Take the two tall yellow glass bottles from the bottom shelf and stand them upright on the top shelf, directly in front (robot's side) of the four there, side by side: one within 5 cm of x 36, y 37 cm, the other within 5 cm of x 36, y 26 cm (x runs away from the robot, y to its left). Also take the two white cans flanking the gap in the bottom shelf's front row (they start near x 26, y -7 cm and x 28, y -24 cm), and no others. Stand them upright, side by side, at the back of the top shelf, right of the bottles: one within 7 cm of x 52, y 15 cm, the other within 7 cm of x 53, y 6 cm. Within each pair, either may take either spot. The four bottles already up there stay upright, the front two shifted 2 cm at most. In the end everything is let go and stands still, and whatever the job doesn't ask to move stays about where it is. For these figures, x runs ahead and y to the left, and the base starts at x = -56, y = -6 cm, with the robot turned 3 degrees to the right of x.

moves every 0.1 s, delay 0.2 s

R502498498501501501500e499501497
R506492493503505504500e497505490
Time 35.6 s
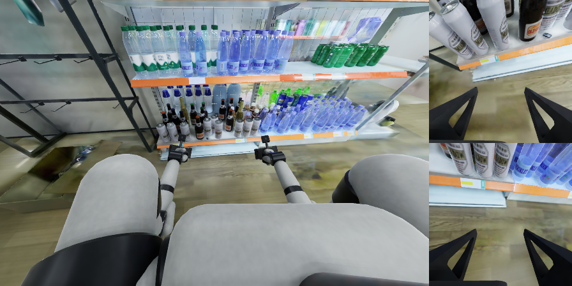C545 R583657384512565575598479502089e575605266 L444654385486565575597524498089e455603267

R513486484505510507500e495509480
R520482475505514509500e492512472
R523479466506515509500e489513466
R524477461506515509500e488512462
R523478457505515508500e488509463
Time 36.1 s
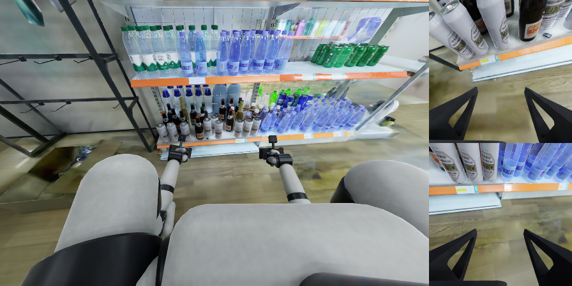C545 R589650378517562577598488488089e573608259 L444654385486565575597524498089e455603267

R521479459504513505500e489507466
R515482466504509504500e491504472
R509489478502506503500e494502482
R503497490501503501500e496501492
R500499498
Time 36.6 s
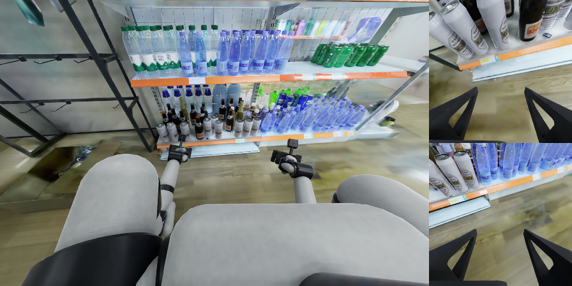C545 R600639360528558577594498467089e569611243 L444654385486565575597524498089e455603267

hold
R501498500
R500498500
R500498500
hold
hold
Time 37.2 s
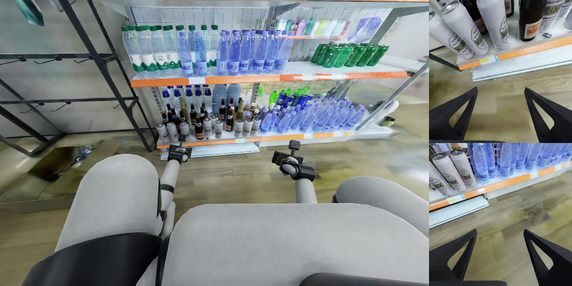C545 R600639358529558576594499466089e568612242 L444654385486565575597524498089e455603267

L507500500500501500500e501500500
L529500501502505499500e503501498
L559499501503511498500e505503497
L585497497505515497500e507504494
L602496489506517495500e509505492
L615492479507519492500e511505490
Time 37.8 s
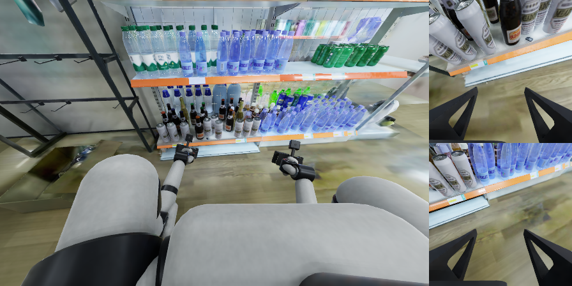C545 R600639358529558576594499465089e568612241 L460654385495563578597523488089e457604266

L619487468507519490500e511505489
L618480458506519488500e511505489
L608475451505518487500e510504488
L593473449505515487500e509503489
L575474452504512489500e508503490
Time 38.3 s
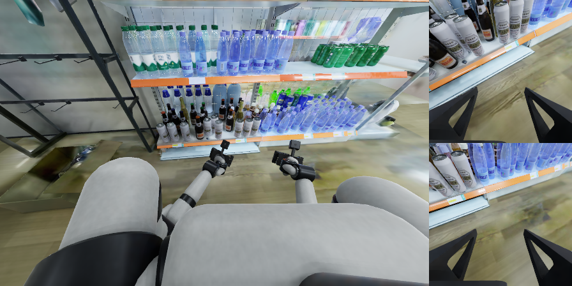C545 R600639358529558576594499465089e568612241 L520648370533552579589511456089e461606262

L554479461502508491500e506502492
L530484477501504494500e504501496
L511492492501501497500e502500498
L501497500
hold
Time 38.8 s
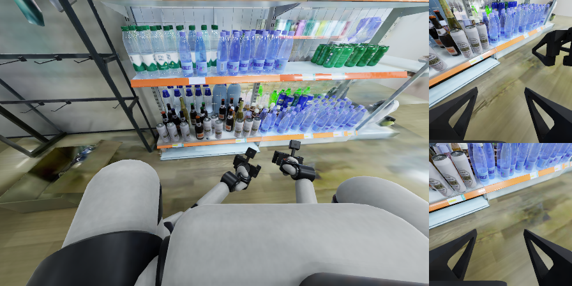C545 R600639358529558576594499465089e568612241 L550638351554542573581500441089e464607258

hold
hold
B504503501
B508506501
B511510500
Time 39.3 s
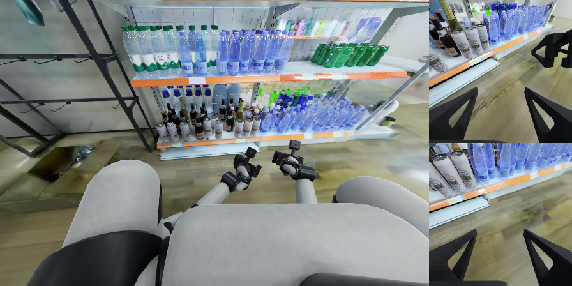C545 R600639358529558576594499465089e568612242 L551637351554541574581500441089e464607258

B514512500
B515513500
B515513500
B515513500
B515513500
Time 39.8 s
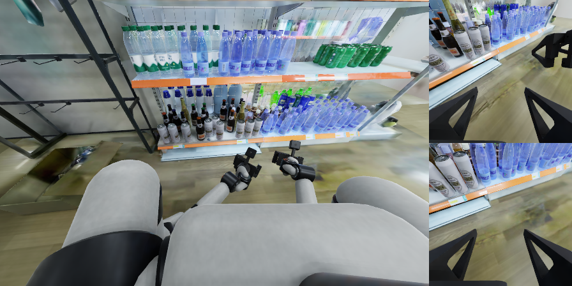C545 R600639358529558576594499465089e568612241 L550638351553541574581500441089e465607257

B514513500
B514513500
B514513500
B515513500
B515513500
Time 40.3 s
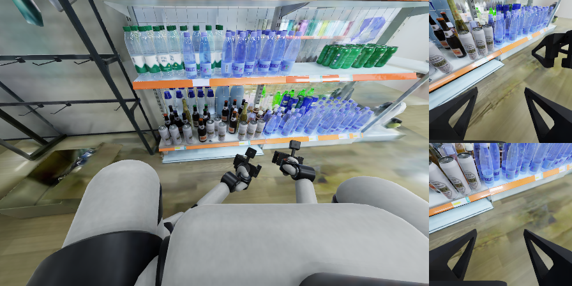C545 R600639358529558576594499465089e568612241 L551637351553541574581500441089e465607258

B515513500
B515514500
B515513500
B515513500
B515513500
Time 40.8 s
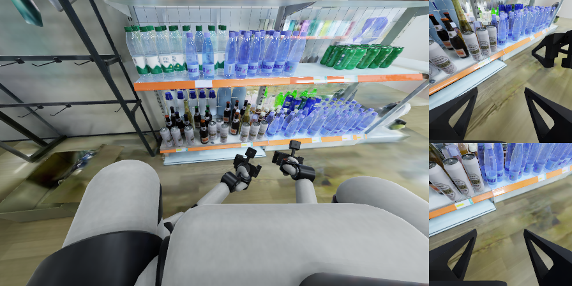C545 R600639358529558576594499465089e568612241 L551637351553541574581500441089e465607257

B514513500
B514513500
B514513500
B515513500
B515513500
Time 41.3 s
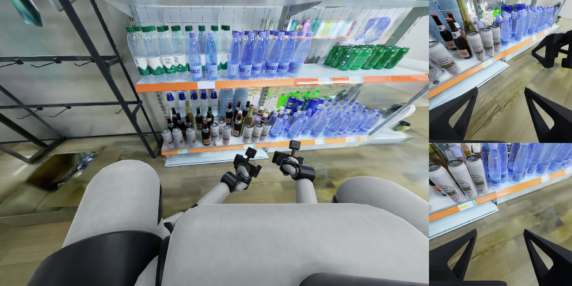C545 R600639358529558576594499465089e568612241 L551637351553541574581500441089e465607257

B515514500
B515514500
B514514500
B515513500
B515513500
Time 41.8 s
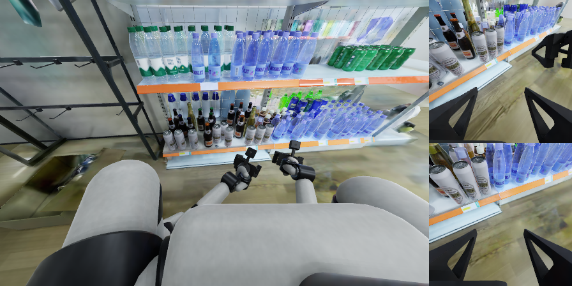C545 R600639358529558576594499465089e568612241 L551637351553541574581500441089e465607257

B515513500
B515513500
B514513500
B514513500
B514513500
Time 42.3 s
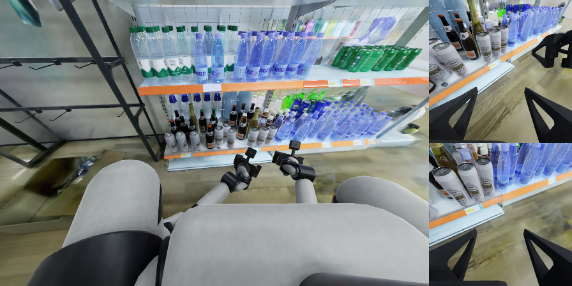C545 R600639358529558576594499465089e568612241 L551637351553541574581500441089e465607257

B515513500
B515513500
B515513500
B515513500
B515513500
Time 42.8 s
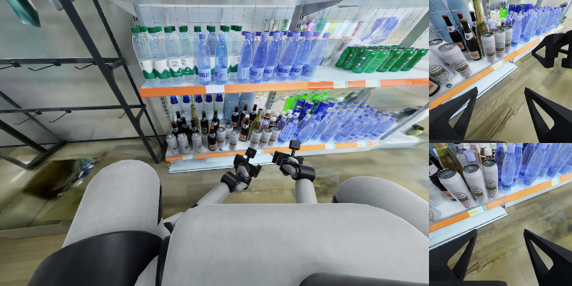C545 R600639358529558576594499465089e568612241 L551637351553541574581500441089e465607257

B514513500
B514513500
B514513500
B515513500
B515513500
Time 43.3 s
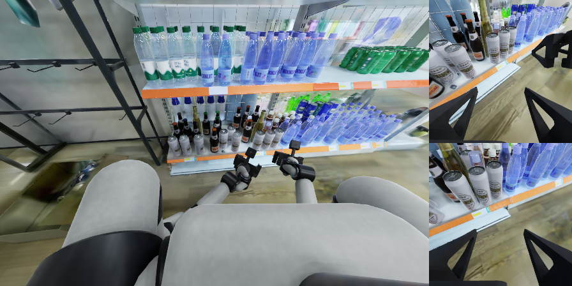C545 R600639358529558576594499465089e568612241 L551637351553541574581500441089e465607258

B515513500
B515513500
B515513500
B515513500
B514513500
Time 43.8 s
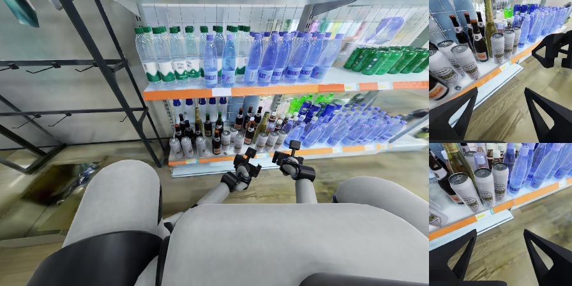C545 R600639358529558576594499465089e568612241 L551637351553541574581500441089e465607257

B514514500
B514514500
B515513500
B515513500
B515513500
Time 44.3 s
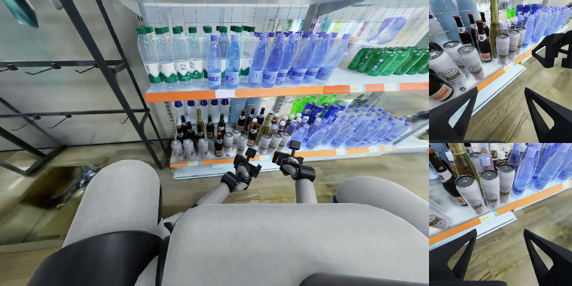C545 R600639358529558576594499465089e568612241 L551637351553541574581500441089e465607258

B515513500
B515513500
B515513500
B514513500
B514513500
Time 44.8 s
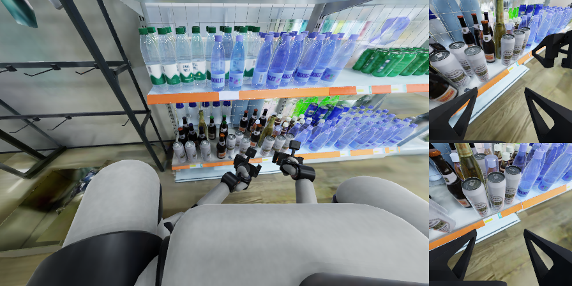C545 R600639358529558576594499465089e568612241 L551637351553541574581500441089e465607257

B514513500
B515513500
B515513500
B515513500
B515513500
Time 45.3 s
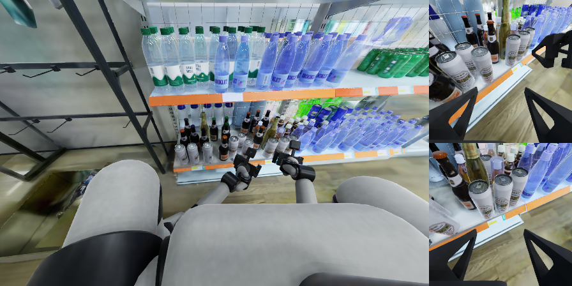C545 R600639358529558576594499465089e568612241 L551637351553541574581500441089e465607257

B514513500
B514513500
B514513500
B515513500
B515513500
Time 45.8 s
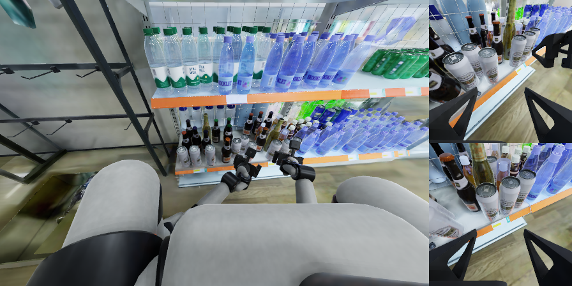C545 R600639358529558576594499465089e568612241 L551637351553541574581500441089e465607257

B515514500
B515514500
B515514500
B515513500
B511510500
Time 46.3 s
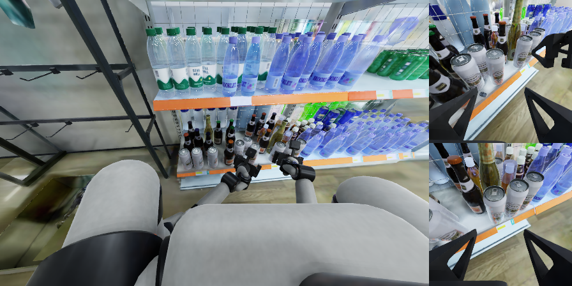C545 R600639358529558576594499465089e568612241 L551637351553541574581500441089e465607257

B507506500
hold
hold
hold
hold
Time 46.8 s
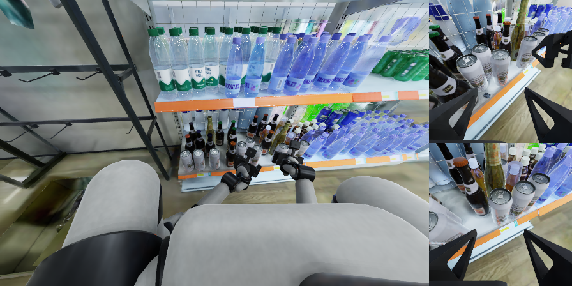C545 R600639358529558576594499465089e567612242 L551637351553541574581500441089e466607258

R501505509500503500488 L509505511500500500487
R503509518500506500488 L517510523500500500487
R504510520499506500495 L517509526500501500494
R507506522500506500500e477500530 L518503528e533501509
R509507523500506499500e474498532 L521506529e537499509
R505508524501505501500 L523509524
R504503515501503500500 L517505511
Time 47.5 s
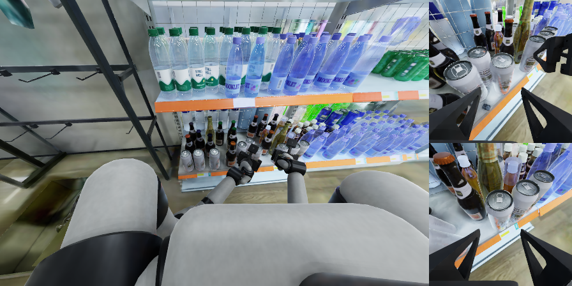C545 R602643366535559573590499457076e563611251 L557642362553541575581502442076e475606264

R509502512e488496518 L510500514
R510504514e487495521 L509501517
R507504515 L511502515e519495509
R504500514 L510500512e517496505
R505500509 L508500507
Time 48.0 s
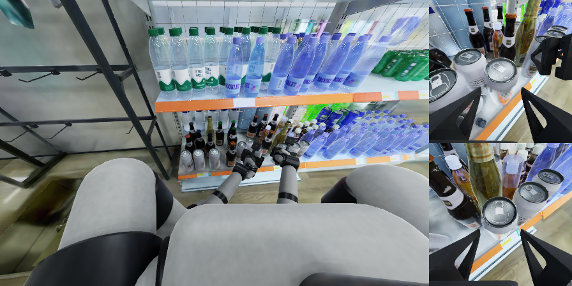C545 R605646372538559571588499453076e556610261 L563646369553541574581500442076e485604269

R505501506e490496512 L508505502
R505502506e487495513 L505505504
R503502508 L505502505
R502501509 L506499507
R505501507 L506499508
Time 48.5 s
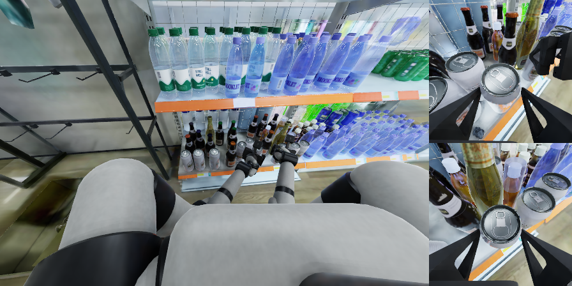C545 R607647377538558572588500453076e554607267 L566647373553541574581500442076e491602272

R504501505 L505500506
R503501503499500499460e495497506 L503499503500501500460
R502500501500500499460e494498505 L501499502500501500460e504501498
R499500501500500500460 L501501500500501500460
R499500501500500500460 L500501500500500500460
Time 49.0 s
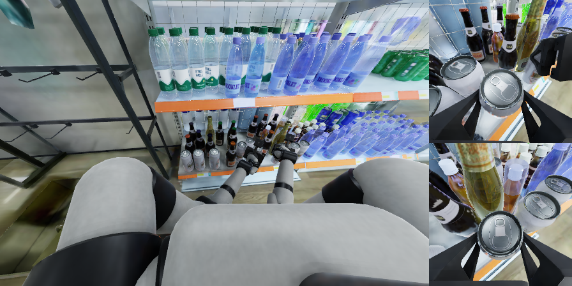C545 R608648380538558572588499453065e553606271 L568647376553541574581500442065e493601274

R499500501500500500460 L500501499499501500460
hold
hold
hold
hold
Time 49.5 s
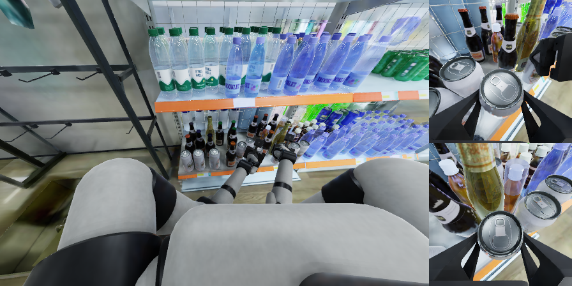C545 R608648380539558572588500453065e552606271 L568647376553541574581501441065e494601274

R499495499 L499494498500502499490
R497490497 L498490496500503499490
R497486494500499500490 L496486494501504500490
R497482495 L497483494501505500490
R499478494502496498490 L491478493502504499490
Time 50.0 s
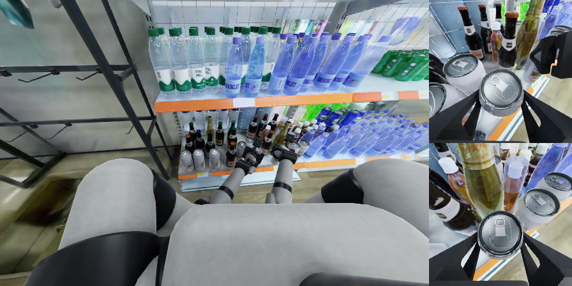C545 R607647378538560571588500453065e552606270 L566646374555543572579500439065e491602272

R500475492502494498490 L486475490502503499490
R502476487501492498490e507507482 L481476486502502499490
R502477485501491498490 L478479482
R501477486502491498490 L478481482501502499490
R497469485502489498490 L474472481
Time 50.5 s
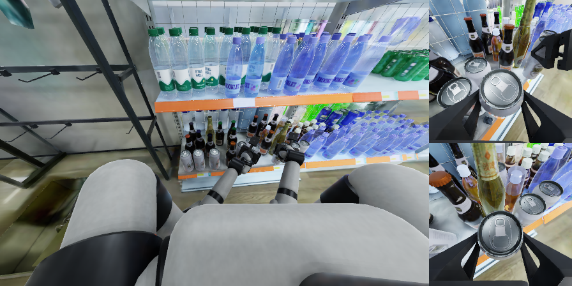C545 R606640373530560574592501462065e553609263 L558638368558542569577500436065e481606265

R491461483502486499490 L468463480
R484451486502487498490 L468453484502499499490
R478448490502488498490 L469452487502498499490
R472445494502490499490 L470449493502496499490
R467444497502490499490 L471447497502495500490
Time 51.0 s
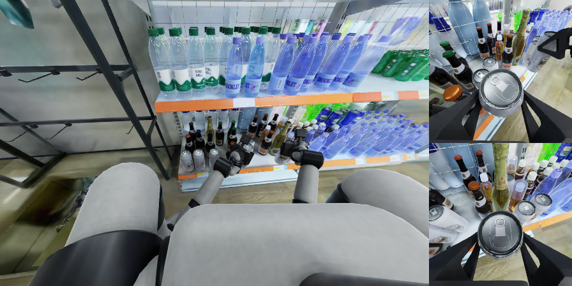C545 R602625364515560578598501480065e563611254 L543623358559543568576499435065e467608256

R467441499503491499490 L473445498502494500490
R473439498503492496490 L474444500503494499490
R477440496500491497490e551466514 L473443501503494499490
R482457498501493497490e530466503 L484461502503496499490e490477503
R495473500503499496490 L495478503503498501490
